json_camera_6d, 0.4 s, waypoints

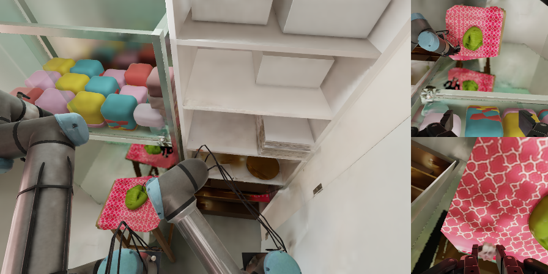R -317 299 1240, -18 18 97, -95 23 -22, 27. L -475 -13 665, -1 23 97, -100 -3 0, 87. Camera 917, 2 -64 -77
{"right": {"position": [-0.317, 0.299, 1.240], "rotation": [0.268, 0.955, -0.128, -0.946, 0.235, -0.225], "gripper": 0.027}, "left": {"position": [-0.475, -0.013, 0.665], "rotation": [-0.032, 0.973, -0.229, -0.999, -0.034, -0.002], "gripper": 0.087}}

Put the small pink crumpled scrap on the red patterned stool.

{"right": {"position": [-0.321, 0.323, 1.267], "rotation": [0.274, 0.953, -0.128, -0.943, 0.241, -0.229], "gripper": 0.001}, "left": {"position": [-0.475, -0.013, 0.665], "rotation": [-0.032, 0.973, -0.229, -0.999, -0.034, -0.002], "gripper": 0.087}}
